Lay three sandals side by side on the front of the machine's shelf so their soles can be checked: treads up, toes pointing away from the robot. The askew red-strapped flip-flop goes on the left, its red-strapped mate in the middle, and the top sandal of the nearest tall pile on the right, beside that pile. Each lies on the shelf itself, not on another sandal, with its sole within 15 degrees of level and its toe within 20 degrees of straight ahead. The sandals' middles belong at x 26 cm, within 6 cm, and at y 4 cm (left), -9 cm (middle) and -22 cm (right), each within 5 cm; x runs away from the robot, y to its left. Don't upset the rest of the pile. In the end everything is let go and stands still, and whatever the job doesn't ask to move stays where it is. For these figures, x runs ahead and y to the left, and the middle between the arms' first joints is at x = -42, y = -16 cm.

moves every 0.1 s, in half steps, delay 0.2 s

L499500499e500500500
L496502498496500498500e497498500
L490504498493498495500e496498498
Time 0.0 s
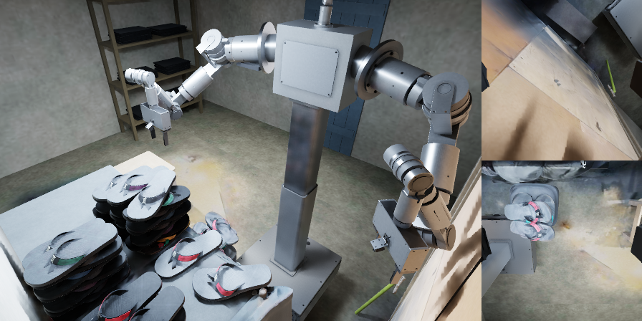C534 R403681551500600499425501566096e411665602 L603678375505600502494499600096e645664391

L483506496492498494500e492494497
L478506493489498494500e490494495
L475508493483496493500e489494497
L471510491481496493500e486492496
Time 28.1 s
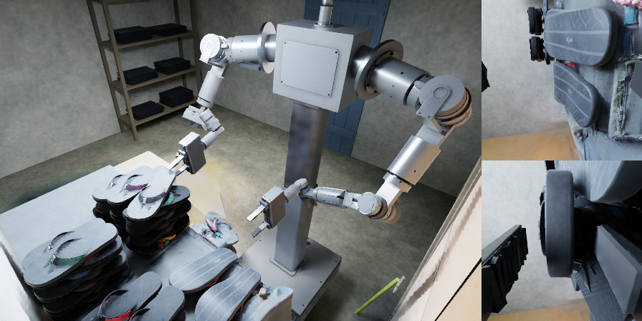C534 R430675477443518420509598517045e448686611 L511713441428518433514598511096e615675434

R480504483
R488502489500500500460
R497500497500500500460e510502499
R500500500500500500480e511504501
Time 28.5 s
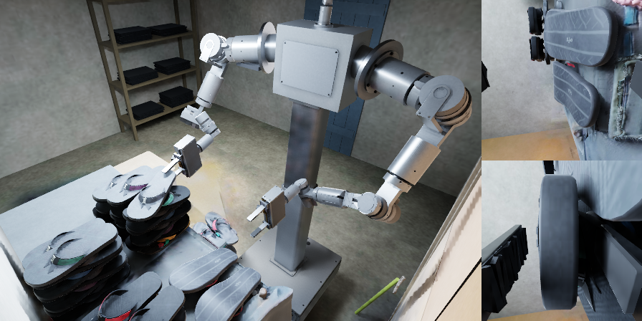C534 R426676473443518420509598517021e447685609 L511713441428518433514598511096e615675434

R500502500500500500485
R500500500500500500485
R500500500500500500485
R519466491503496503490
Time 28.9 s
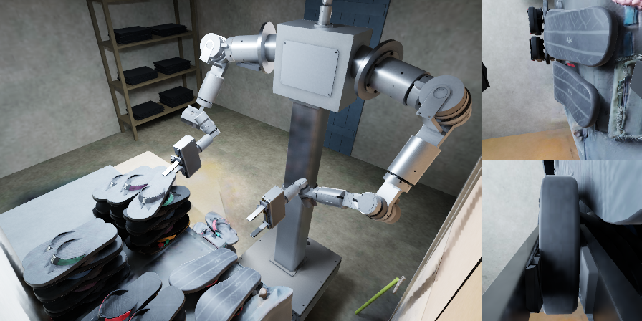C534 R426676473443518420508598517016e447685607 L511713441428518433514598511096e615675434

R539432484505494509490
R549422477509486516490
R555428475513480521490
R557430470513482523490
R564430467513482523490
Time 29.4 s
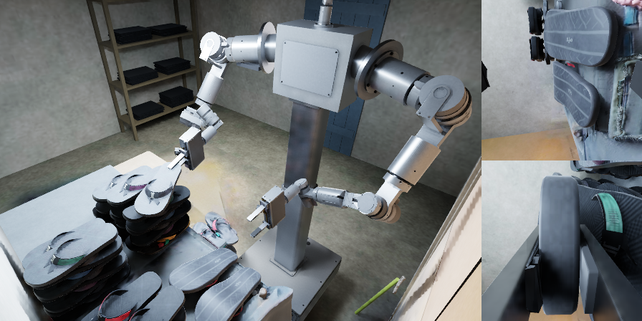C534 R436662469449519416496597525017e446683598 L511713441428518433514598511096e615675434

R568430465510482520490
R567432464509482519490e522484432
R569436462509484519490e531482429
R571438463508486517490
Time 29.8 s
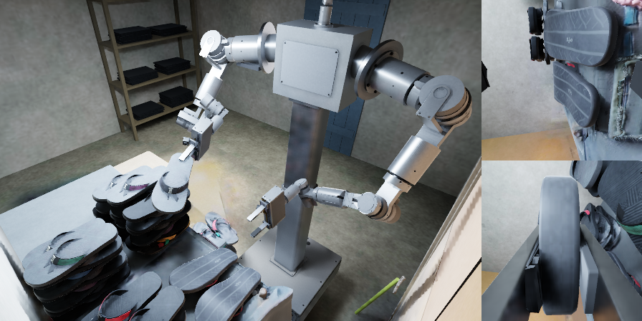C534 R450648462457520412476592532017e446679584 L511713441428518433514598511096e615675434

R574438463508486517490
R573440461508486517490
R542464478517484546490
R512488495527482575490
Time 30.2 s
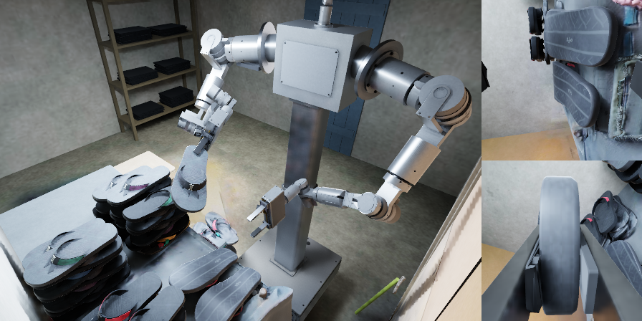C534 R465636454464521409461585535017e449673570 L511713441428518433514598511096e615675434

R499496499530482581490
R499496499531482582490e447464477
R499496499530482584490e456466481
R499498499531482582490
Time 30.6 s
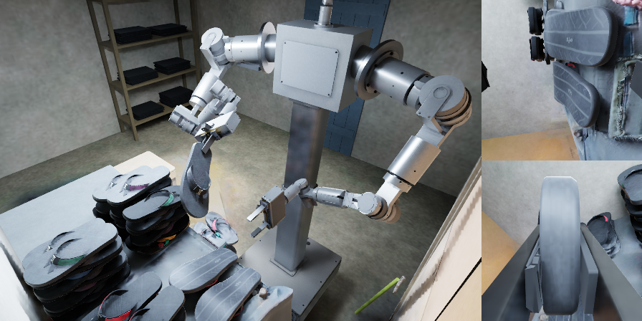C534 R467634454465520409417537541016e440665561 L511713441428518433514598511096e615675434

R497498500531482582490
R499496499530482581490e471472486
R499496499516490545490e496496498
R500498500502498509490
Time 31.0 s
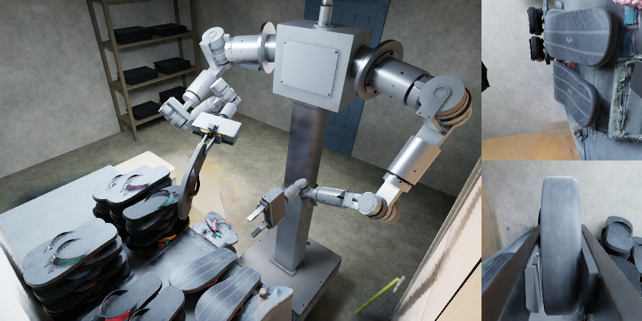C534 R467634453465520409409471529016e432658557 L511713441428518433514598511096e615675434

hold
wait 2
R497506494500500503490e504506502
R491522481502500511490e514518512
R483546469507500523490e527534524
